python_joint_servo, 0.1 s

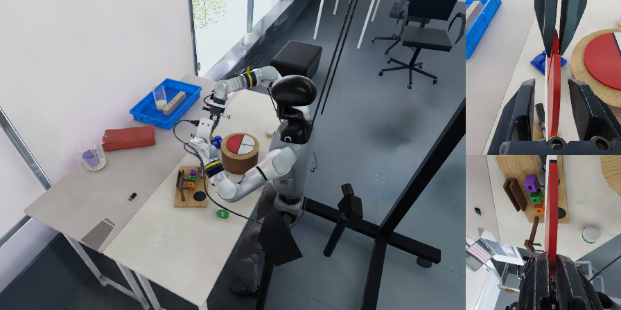R joints -121 -52 101 10 -112 -20 -56, 317 4 212, 6 58 -81, -97 -15 -18, 5. L joints -57 56 -22 -7 -39 41 -61, 313 41 205, 21 -86 -47, -98 -15 -15, 26. Camera -102 813 966, 26 -66 -70, -93 -38 1
right.servo_j([-2.109, -0.908, 1.767, 0.177, -1.960, -0.356, -0.983])
right.gripper.move(0.005)
left.servo_j([-0.994, 0.970, -0.382, -0.129, -0.686, 0.710, -1.064])
left.gripper.move(0.026)

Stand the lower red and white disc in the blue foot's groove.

right.gripper.move(0.000)
left.servo_j([-0.994, 0.971, -0.382, -0.130, -0.684, 0.710, -1.064])
left.gripper.move(0.023)
